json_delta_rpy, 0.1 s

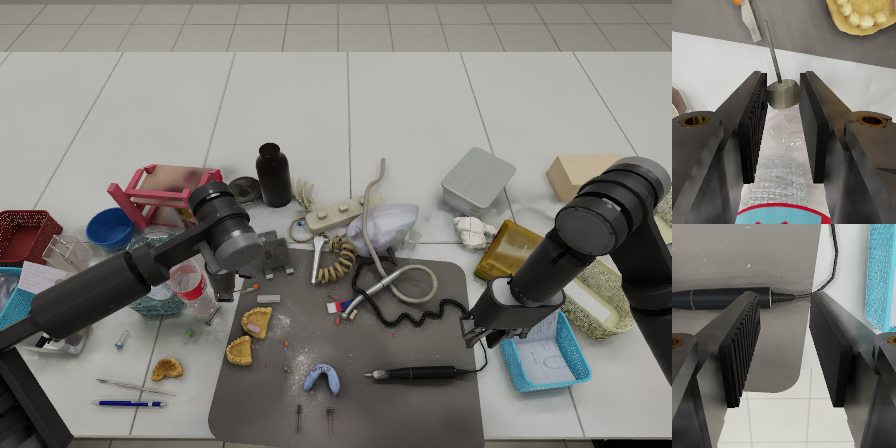R 451 -353 144, 0 -1 -100, 0 -100 1, 27. L 577 108 60, 7 18 -98, -100 -5 -8, 18. Camera 254 -114 771, 57 0 -82, 0 -100 0

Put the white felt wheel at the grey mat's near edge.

{"right": {"grip": 0.40}, "left": {"position": {"x": -20.7, "y": -5.1, "z": 4.3}, "rotation": {"roll": -0.7, "pitch": -0.3, "yaw": 3.6}, "grip": 0.18}}
